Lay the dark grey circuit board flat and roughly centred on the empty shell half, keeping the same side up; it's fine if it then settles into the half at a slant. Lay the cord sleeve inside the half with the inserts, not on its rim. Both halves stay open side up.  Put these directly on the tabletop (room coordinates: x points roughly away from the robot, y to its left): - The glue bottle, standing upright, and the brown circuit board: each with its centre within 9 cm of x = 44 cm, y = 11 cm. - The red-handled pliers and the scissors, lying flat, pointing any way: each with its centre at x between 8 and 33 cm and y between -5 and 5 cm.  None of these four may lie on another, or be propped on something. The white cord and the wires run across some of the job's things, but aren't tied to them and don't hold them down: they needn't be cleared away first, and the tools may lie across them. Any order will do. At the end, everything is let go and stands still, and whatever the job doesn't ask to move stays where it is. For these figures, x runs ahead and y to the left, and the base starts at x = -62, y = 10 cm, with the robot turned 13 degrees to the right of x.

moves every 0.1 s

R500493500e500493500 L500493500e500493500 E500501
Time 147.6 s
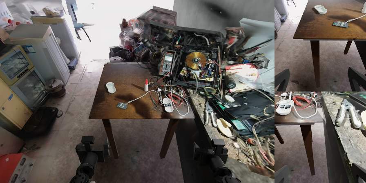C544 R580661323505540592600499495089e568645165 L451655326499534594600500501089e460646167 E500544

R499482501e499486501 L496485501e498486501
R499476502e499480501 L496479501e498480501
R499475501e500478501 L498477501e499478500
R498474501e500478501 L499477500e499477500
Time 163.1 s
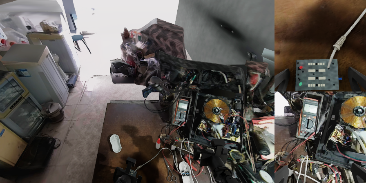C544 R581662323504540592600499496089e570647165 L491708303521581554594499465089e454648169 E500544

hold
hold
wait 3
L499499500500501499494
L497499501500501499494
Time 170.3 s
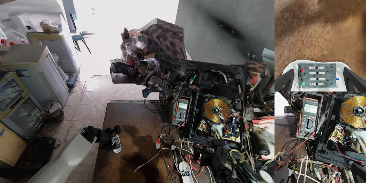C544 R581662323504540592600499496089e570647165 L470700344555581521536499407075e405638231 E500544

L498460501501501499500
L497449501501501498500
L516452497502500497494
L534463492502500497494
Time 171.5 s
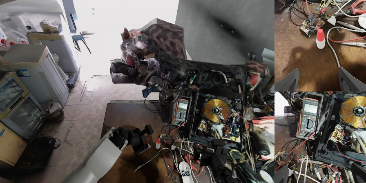C544 R581662323504540592600499496089e570647165 L516681332562575522535499406061e422647229 E500544

L516496496
L504496501e506501498
L497497503e503500498
L498497502
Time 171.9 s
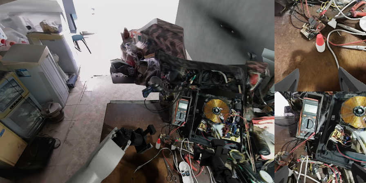C544 R581662323504540592600499496089e570647165 L516681334561575525537501407060e424648229 E500544

L502498498
L503498497
L501498499
L500498500
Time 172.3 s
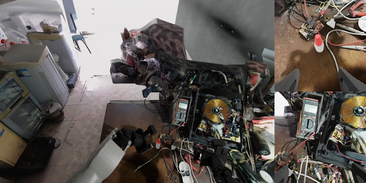C544 R581662323504540592600499496089e570647165 L517681333561575524536500407060e425649229 E500544

L500498500
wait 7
L508508504500500499500
L517518507
L524524509
L525525508500500499500
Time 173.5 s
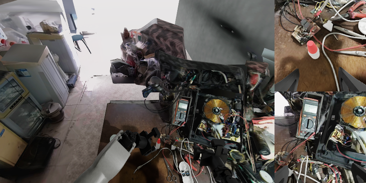C544 R581662323504540592600499496089e570647165 L524689333563574522535498406060e430650230 E500544

L521520510
L517516511
L514513510
L513512509
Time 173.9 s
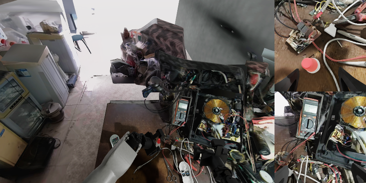C544 R581662323504540592600499496089e570647165 L531696336564574522535498406060e437652232 E500544

L511509506
L508507505
L504504505
L503502505
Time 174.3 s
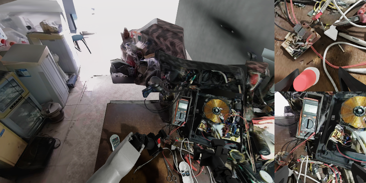C544 R581662323504540592600499496089e570647165 L534699337564574522535498406060e441652233 E500544

L501500504501500500460
L501498503501500500460
L500498503500500500460
L499498503500500500475
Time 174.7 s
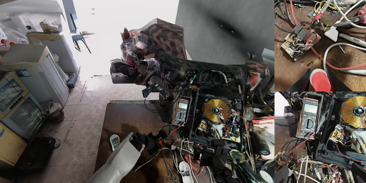C544 R581662323504540592600499496089e570647165 L534700337564573522535498406024e441652233 E500544

L499498503500500500477
L499498502501500501477
L499498502501500500477
L499489501
L499480500
L499476500
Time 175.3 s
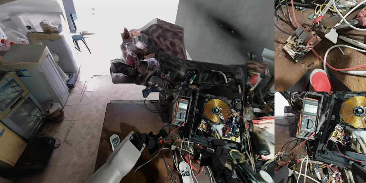C544 R581662323504540592600499496089e570647165 L535698337564574523535498406024e441652234 E500544

L499474501e500498500
L497485502e501499500
L498494502
hold
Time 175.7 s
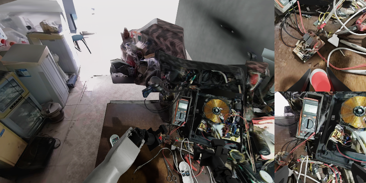C544 R581662323504540592600499496089e570647165 L533690339564573524535500406024e440652235 E500544

L501500498
hold
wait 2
L490496507499498501490
L480493515499495501490
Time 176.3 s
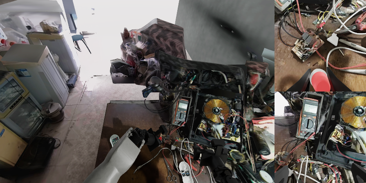C544 R581662323504540592600499496089e570647165 L533690339563574524536499407024e440652235 E500544

L467490525500493500490
L456489532501491500490
L451492535501491501490
L452495535500491501490
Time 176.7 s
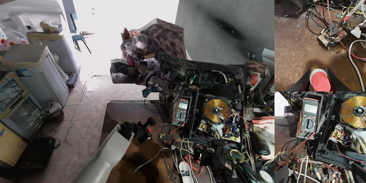C544 R581662323504540592600499496089e570647165 L519688349561574530545499411024e437651236 E500544

L455498535500491500490
L455499536500490500490
L454500536500491500490
L454499536501491500490
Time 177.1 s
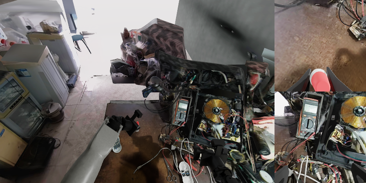C544 R581662323504540592600499496089e570647165 L499689363556574537558497418024e434649240 E500544

L453498537501491500490e499494514
L453498537501491501490
L456499536501491500490
L458497536501491500490
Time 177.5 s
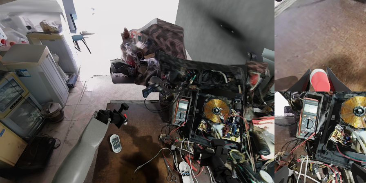C544 R581662323504540592600499496089e570647165 L480690377550574544568498427024e433647246 E500544

L458498535500491500490
L456497536501491500490
L469504527501492500490
L483512517501493500490
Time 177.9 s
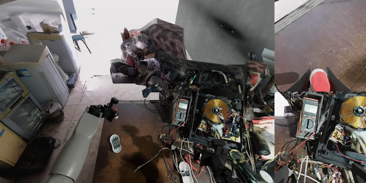C544 R581662323504540592600499496089e570647165 L464691389543574551577500436024e433644253 E500544

L497516507500496499490
L506517500
L504512500
L501508501
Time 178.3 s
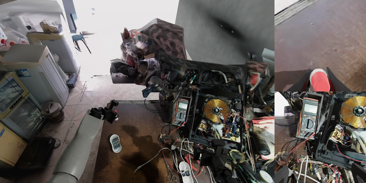C544 R581662323504540592600499496089e570647165 L464698389543575551578498437024e436644254 E500544

L501504501
L501502501
L502500502501500500537
L502498502501500500537
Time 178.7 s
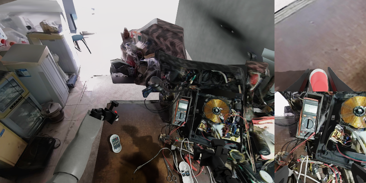C544 R581662323504540592600499496089e570647165 L464700389543574551578499437037e436644254 E500544

L501498501500499500532
L501498501500500500512
L502498501
L501497501
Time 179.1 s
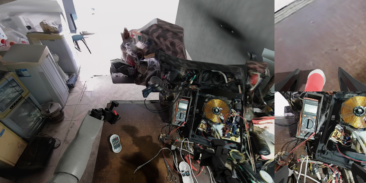C544 R581662323504540592600499496089e571647166 L465700390543574551578499437059e436645253 E500544

hold
hold
hold
L500498500
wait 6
R495509501492493497490 L494488493
R490519502483486494490 L488477486
R489524504477481491480 L480464476
R491524507476479490486 L469460469
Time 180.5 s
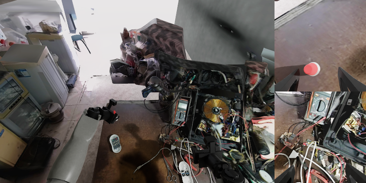C544 R576670323491560580599495515068e584648171 L462690384543574552578498437059e431645248 E500544

R490529506473477489479e580499552 L465460463
R491536502473474489487e652463576 L467462461
R494523504478482491493e664445586 L481479474
R494532501470477488490e691409629 L482489468
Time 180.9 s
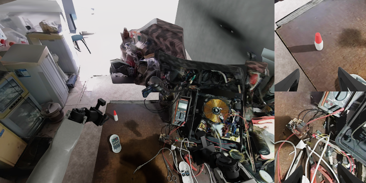C544 R570675325481571568594494532047e604648184 L450677373542574553578500438059e419645234 E500544

R495546498461470484490e697378672 L478491457
R502553497455467480494e687359697 L476492442
R516562495450465476500e672341716 L470501438
R535562490453471474500e657341700 L471503438
